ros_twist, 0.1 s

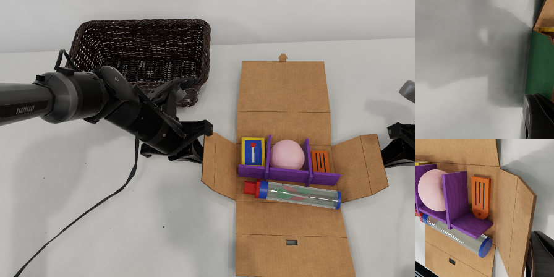R 281 -274 59, 3 56 -83, -6 -83 -56, 0. L 301 48 61, -2 -56 -83, -4 -83 56, 0. Camera 6 11 625, 50 4 -86, -1 -100 -5

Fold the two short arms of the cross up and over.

right_twist: {linear: {x: 0.006, y: 0.066, z: 0.053}, angular: {x: 0.00, y: 0.00, z: 0.00}}
right_gripper: {position: 0.000}
left_twist: {linear: {x: -0.003, y: -0.063, z: 0.053}, angular: {x: 0.00, y: 0.00, z: 0.00}}
left_gripper: {position: 0.000}
